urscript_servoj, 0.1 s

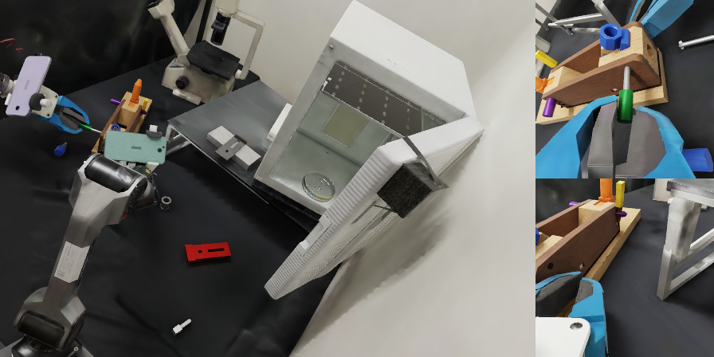R joints 18 116 -54 -45 -45 162, 491 21 50, 67 66 -34, 70 -71 -1, 0. L joints 6 80 -45 -69 35 -92, 415 141 94, 67 -50 -55, -74 -40 -53, 13. Camera -174 -509 867, 74 13 -66, 47 -80 37
servoj([0.3077, 2.0308, -0.9502, -0.7898, -0.7773, 2.8285]) # right
rq_move(255) # right
servoj([0.0981, 1.3949, -0.7785, -1.2048, 0.6136, -1.6089]) # left
rq_move(233) # left

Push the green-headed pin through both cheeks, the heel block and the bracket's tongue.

servoj([0.3104, 2.0304, -0.9554, -0.8095, -0.7812, 2.8370]) # right
servoj([0.0982, 1.3935, -0.7765, -1.2059, 0.6120, -1.6093]) # left
rq_move(255) # left
